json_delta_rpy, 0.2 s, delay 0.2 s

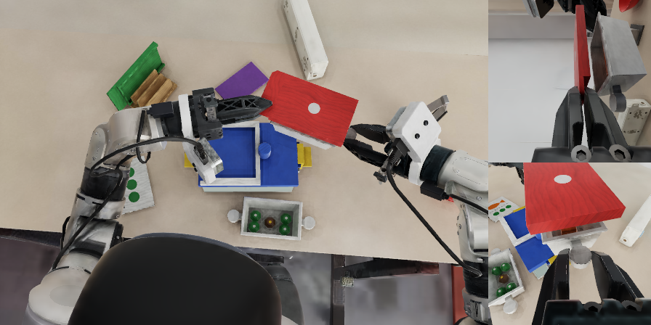R 306 -144 151, 39 80 -46, 90 -44 1, 20. L 312 -13 190, 34 -94 -1, 0 1 -100, 4. Camera 76 -27 682, 30 5 -95, 17 -99 0

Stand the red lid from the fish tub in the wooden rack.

{"right": {"position": {"x": 11.6, "y": -19.1, "z": -9.4}, "rotation": {"roll": 0.3, "pitch": -0.1, "yaw": -2.4}, "grip": 0.00}, "left": {"position": {"x": -5.1, "y": 19.8, "z": -2.5}, "rotation": {"roll": -0.7, "pitch": 1.8, "yaw": 1.3}, "grip": 0.00}}
